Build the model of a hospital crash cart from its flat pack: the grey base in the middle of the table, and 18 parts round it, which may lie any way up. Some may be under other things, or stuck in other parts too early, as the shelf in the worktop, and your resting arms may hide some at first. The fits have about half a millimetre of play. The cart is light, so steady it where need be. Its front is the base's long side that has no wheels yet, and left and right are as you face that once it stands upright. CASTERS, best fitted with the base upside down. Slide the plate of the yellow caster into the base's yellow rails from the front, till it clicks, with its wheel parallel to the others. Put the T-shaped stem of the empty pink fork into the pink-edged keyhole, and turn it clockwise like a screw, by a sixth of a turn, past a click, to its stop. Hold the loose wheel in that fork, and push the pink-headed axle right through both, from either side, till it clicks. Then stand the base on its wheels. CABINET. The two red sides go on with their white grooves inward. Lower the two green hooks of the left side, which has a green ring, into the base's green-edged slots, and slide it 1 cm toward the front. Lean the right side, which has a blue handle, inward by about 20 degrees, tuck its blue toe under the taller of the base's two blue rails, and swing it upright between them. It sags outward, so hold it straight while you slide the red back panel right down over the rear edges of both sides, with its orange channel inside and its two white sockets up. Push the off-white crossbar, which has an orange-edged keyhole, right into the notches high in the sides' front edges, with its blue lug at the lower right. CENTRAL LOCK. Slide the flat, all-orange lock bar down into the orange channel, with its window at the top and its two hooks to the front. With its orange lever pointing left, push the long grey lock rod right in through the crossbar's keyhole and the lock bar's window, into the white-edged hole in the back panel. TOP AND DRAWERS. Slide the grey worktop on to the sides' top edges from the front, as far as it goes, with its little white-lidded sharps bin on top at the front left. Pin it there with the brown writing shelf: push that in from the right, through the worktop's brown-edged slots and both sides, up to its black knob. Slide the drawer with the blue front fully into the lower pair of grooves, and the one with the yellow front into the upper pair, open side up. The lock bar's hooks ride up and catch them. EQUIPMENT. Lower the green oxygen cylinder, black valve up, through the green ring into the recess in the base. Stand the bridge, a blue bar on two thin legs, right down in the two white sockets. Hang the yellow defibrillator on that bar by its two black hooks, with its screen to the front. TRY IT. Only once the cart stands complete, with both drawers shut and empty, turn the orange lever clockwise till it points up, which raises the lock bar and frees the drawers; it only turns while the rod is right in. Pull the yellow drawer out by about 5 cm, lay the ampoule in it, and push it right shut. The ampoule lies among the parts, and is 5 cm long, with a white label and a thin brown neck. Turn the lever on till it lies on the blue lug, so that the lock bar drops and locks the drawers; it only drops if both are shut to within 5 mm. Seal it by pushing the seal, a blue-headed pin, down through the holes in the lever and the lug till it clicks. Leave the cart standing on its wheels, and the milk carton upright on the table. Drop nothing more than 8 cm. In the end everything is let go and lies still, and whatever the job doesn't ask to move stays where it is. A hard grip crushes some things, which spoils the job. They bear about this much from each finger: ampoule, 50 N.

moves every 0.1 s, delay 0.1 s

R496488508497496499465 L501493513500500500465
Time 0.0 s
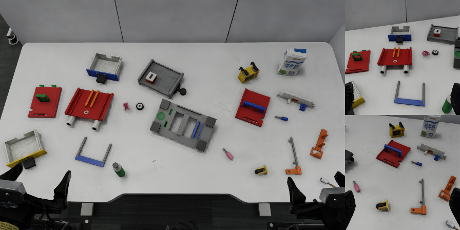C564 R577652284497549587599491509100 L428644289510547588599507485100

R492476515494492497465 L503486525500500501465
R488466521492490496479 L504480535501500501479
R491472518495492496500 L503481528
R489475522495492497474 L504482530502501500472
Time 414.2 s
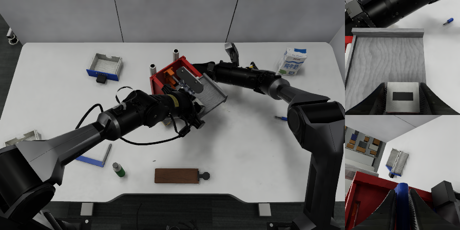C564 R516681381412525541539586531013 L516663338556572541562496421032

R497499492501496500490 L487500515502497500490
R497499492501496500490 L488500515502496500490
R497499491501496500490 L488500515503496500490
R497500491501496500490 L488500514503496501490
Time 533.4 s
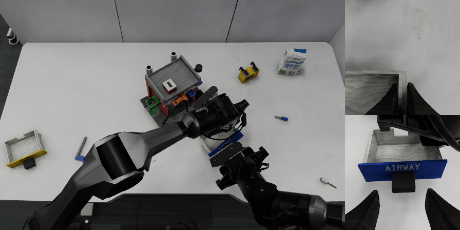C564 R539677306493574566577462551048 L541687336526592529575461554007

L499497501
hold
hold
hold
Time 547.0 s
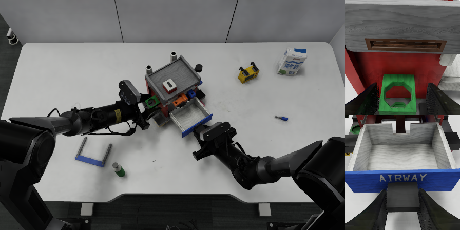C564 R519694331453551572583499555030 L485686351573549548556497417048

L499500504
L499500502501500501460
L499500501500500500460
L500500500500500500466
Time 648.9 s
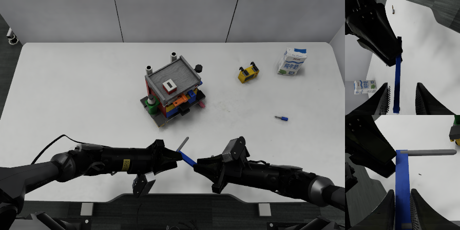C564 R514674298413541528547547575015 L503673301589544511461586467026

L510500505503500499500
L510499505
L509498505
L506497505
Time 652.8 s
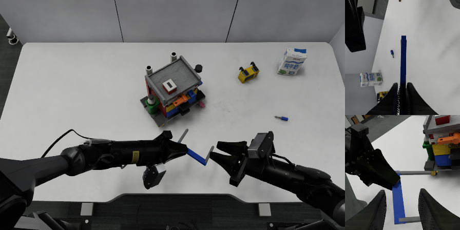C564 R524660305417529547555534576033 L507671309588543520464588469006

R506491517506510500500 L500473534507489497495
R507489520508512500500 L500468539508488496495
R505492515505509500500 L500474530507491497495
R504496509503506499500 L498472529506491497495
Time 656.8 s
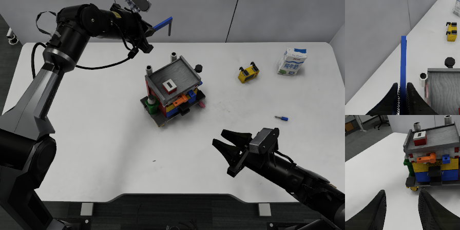C564 R527657311424525561566527571033 L485634376553569550560512421006

L504505489494504496495
L502507494497503498495
L501509496
L500508497
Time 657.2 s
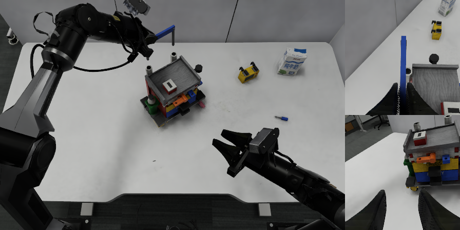C564 R527657311424525561566527571033 L486636373558570543558502419006

L500507498500501500495
L500504500
L500503500501501499495
hold
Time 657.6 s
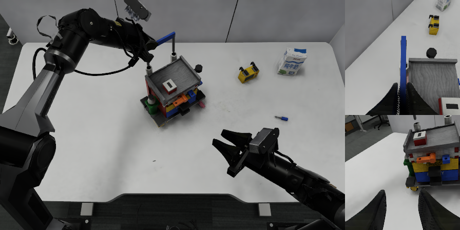C564 R527657311424525561566527571033 L487641372558571540557499418006

hold
L500497501
L499496502
L499496501
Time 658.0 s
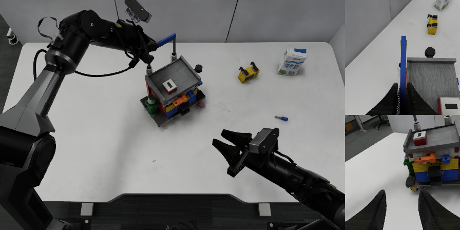C564 R527657311424525561566527571033 L487642371559571539557498418006

L500497500
L500497500
L500497500
L500497499
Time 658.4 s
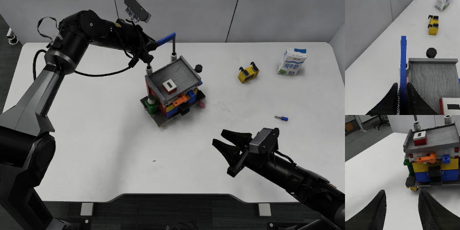C564 R527657311424525561566527571033 L487642372559571540556499417006

L500498499
L500498499
hold
hold
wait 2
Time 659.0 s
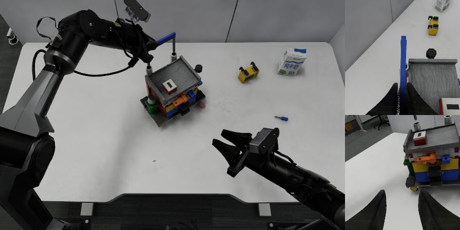C564 R527657311424525561566527571033 L487641372559570540556500417006

hold
L500501500
L501502500
L501503500
L501503500
L501503500
L501503500
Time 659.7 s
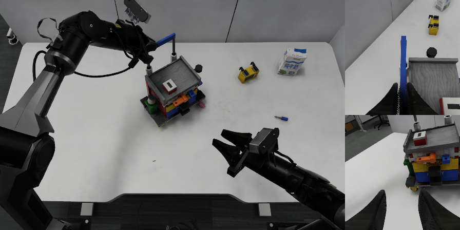C564 R527657311424525561566527571033 L487642372559571540557500418006

L501503500
L501503499
L501502499
L501502500500501501495
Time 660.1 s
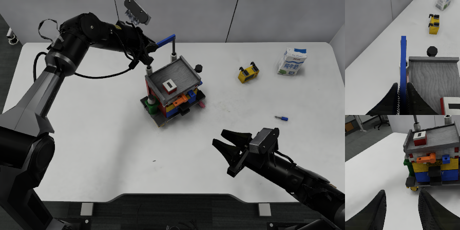C564 R527657311424525561566527571033 L487643372559571540557500418006

L501503500
L501503500
L501505500
L501506500
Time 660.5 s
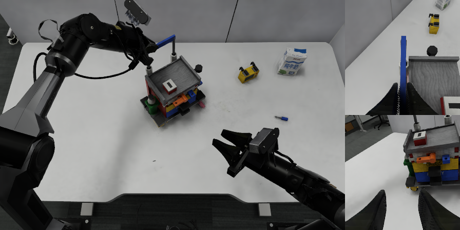C564 R527657311424525561566527571033 L487643372559571540556500417006

L501507500
L501506500
L501505500
L501504500
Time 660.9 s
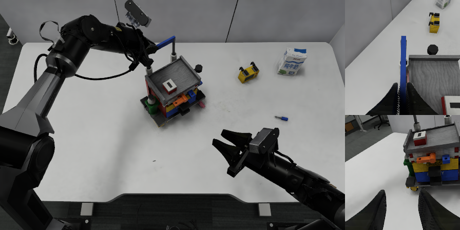C564 R527657311424525561566527571033 L486645372558571540556500417006

L501503500
L501503500
L501503500
L501503500
L501502500
L501502500
L500502500
L501502500
L501502500
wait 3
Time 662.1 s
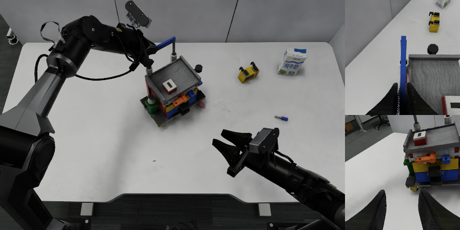C564 R527657311424525561566527571033 L487645372558571540556500417006

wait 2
L499503500
L498506500
L498506500
L498506500
L498507500
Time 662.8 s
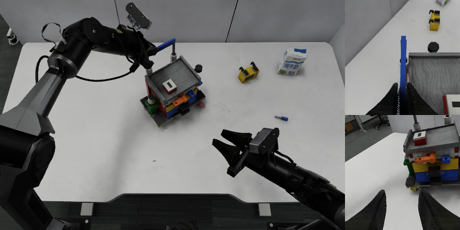C564 R527657311424525561566527571033 L487647372558571540556501417006

L498506500
L498506500
L498507500
L498506501
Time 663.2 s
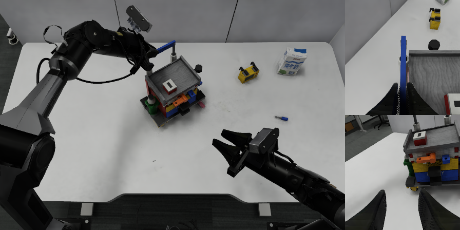C564 R527657311424525561566527571033 L487649371558571540556501417006

L498505500
L498505500
L498505500
L498505500
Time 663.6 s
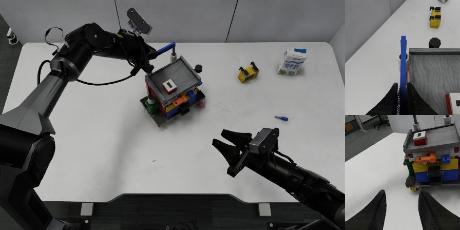C564 R527657311424525561566527571033 L487651371558571540556501417006

L498506499499499501495
L497507499
L498504499
L498502500499499500495
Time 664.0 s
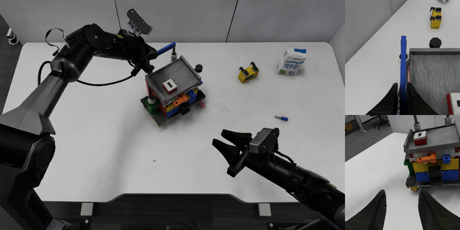C564 R527657311424525561566527571033 L487651372558570540556501417006

L498502500
L498502500
L498502500
L498502500
L498502500
L498502500
L498502499
L498502500
L498502500
L498502499
L498502499
L499502499
L499502499
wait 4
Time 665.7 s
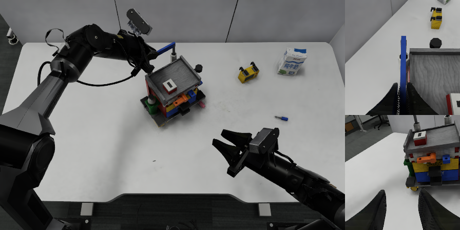C564 R527657311424525561566527571033 L487651372558570540556501417006

hold
L500501500500501500514
L500501500500501500511
L500501500500501500508
L501496501
L502493501
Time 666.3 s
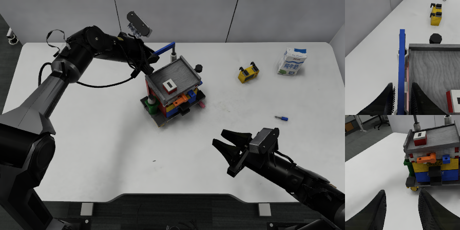C564 R527657311424525561566527571033 L486653371558572539556499417016

L502494501
R502501515501501499527 L498490499
R504502530502503498527 L495487498
R506503541503504497514 L493484496
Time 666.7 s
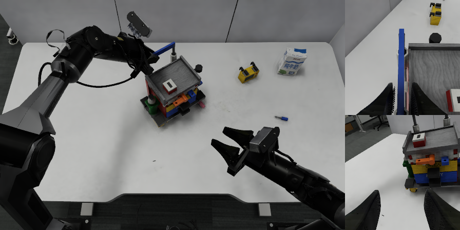C564 R527656312425524561566526571045 L486653371558572539556500417016

R504504529502503497500 L495484496
R506506529502503498521 L495482494503499499500
R508508533502503498521 L494482493503498499500
R511510541502504498511 L492482491502497499500
